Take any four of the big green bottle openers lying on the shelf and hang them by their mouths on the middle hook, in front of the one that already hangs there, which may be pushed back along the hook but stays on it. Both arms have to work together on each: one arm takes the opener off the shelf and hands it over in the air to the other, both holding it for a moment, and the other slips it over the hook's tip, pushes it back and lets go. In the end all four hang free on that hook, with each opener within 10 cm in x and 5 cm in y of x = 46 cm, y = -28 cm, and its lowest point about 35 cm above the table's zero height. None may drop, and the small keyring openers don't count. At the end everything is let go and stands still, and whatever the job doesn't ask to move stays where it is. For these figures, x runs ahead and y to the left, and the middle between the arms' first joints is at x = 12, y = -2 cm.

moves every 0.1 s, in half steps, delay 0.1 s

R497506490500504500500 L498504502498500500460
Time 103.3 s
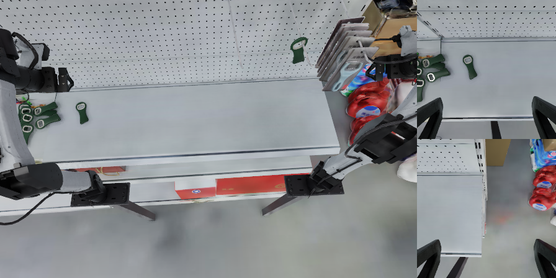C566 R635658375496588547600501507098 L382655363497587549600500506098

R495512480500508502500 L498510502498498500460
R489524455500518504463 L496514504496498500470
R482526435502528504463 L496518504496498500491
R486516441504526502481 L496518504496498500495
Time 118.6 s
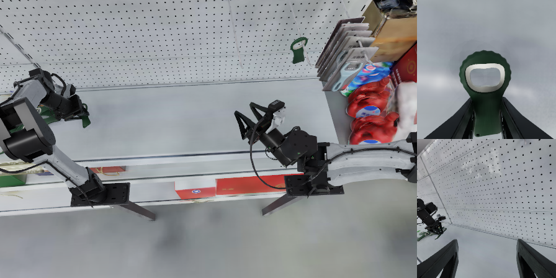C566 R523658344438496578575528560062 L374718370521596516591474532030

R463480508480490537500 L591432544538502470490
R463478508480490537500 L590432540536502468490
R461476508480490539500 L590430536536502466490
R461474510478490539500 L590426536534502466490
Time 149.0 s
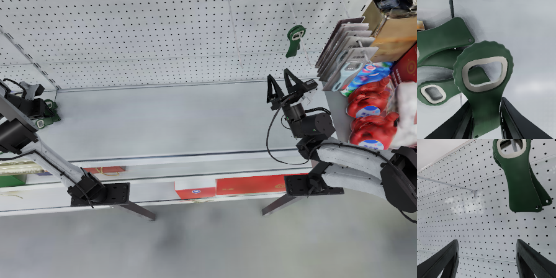C566 R550651370460461583586516549061 L340717370520596521598479505030

R464506494479486515500 L569458550521490481490
R455506489477482517500 L585458551521490477490
R464504492481486513500 L568460542519492483490
R464508494479486513500 L569454546519494481490
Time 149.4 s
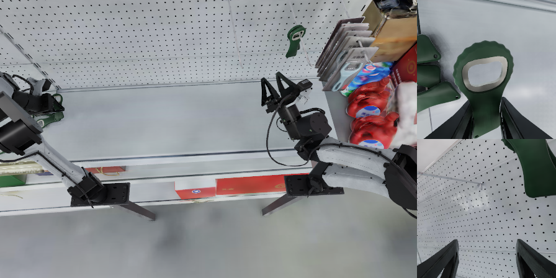C566 R545652368456467583580527553061 L350714375527592528595470507030

R462510494479486515500 L571454545519492479490
R453510489477482517500 L585452545520492475490
R462506492481486513500 L572456537517494481490
R464506492481486515500 L574454537517496479490
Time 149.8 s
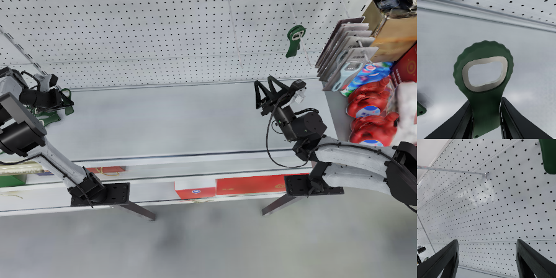C566 R539655367451472583574537556061 L361711379535587534592460507030

R463504490479486517500 L576452537517496477490
R453508485477482517500 L588450538520496471490
R463504490481486513500 L572456533517498477490
R463506490481486513500 L574452529518498475490
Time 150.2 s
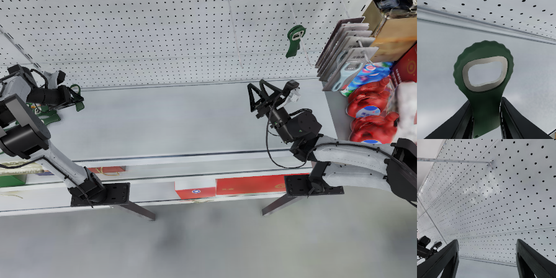C566 R533656365447477581567548557061 L372708382544581539587450506030

R459506489479484515500 L576450529516498475490
R451508485477480517500 L592446528516498471490
R461504490481486513500 L574450527515500477490
R461504488481484515500 L575448523516500473490
